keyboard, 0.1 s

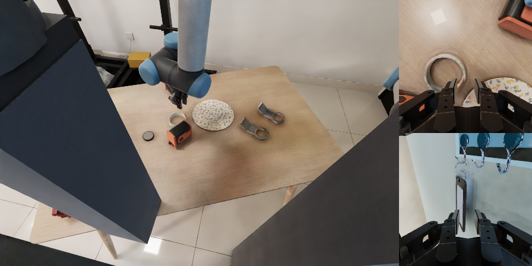R 993 513 312, 65 25 -72, -74 -1 -67, 24. L -78 628 629, 0 100 1, 57 -1 82, 28. Camera 716, 0 80 59, 100 0 0

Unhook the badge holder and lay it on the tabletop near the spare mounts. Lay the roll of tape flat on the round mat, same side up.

R> d3 f1 s4 L> f8
